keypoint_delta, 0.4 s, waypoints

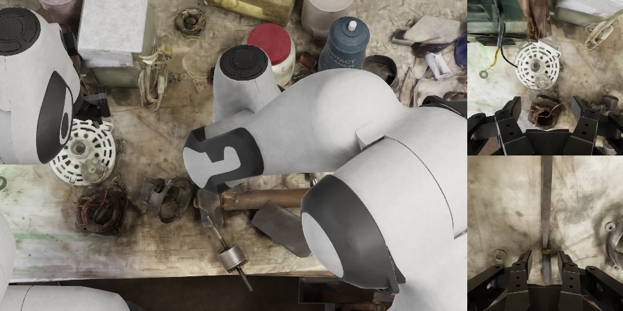R 9 1218 366, -2 99 -13, 100 1 -7, 34. L -255 1031 363, -1 100 1, 98 0 22, 64. Camera 1244, 0 96 29, 100 0 0

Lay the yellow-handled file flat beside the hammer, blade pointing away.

R502404497496500499505500498 L500500500496500499504500501
